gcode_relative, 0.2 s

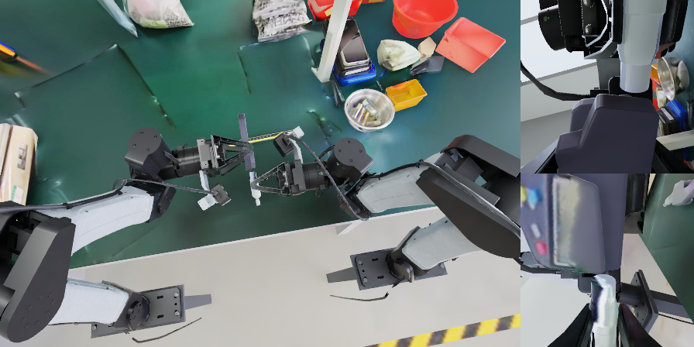R 199 -7 161, 0 100 1, 27 1 -96, 18. L 262 6 194, 3 -100 -1, 25 2 -97, 49. Camera -4 5 700, 39 -4 -92, -16 -99 -3

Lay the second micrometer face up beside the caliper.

T1 G91 G1 X-0.5 Y-0.9 Z-0.4 A0.0 B0.0 C0.2 S0.0
T2 G91 G1 X-0.1 Y-0.1 Z0.9 A0.0 B0.0 C0.0 S7.1
